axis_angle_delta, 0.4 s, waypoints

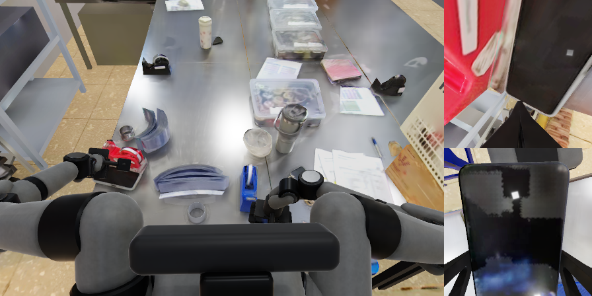R 269 -146 46, -18 5 -98, 23 97 1, 81. L 494 433 64, 45 14 -88, -89 5 -45, 0. Camera -82 19 851, 65 -2 -76, -1 -100 2

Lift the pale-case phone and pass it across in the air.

right position: 0.2 -0.2 0.7; rotation: -0.80 -0.31 -0.52 0.5; gripper: 4.0
left position: 0.6 0.9 -0.3; rotation: -0.02 -1.00 -0.03 1.1
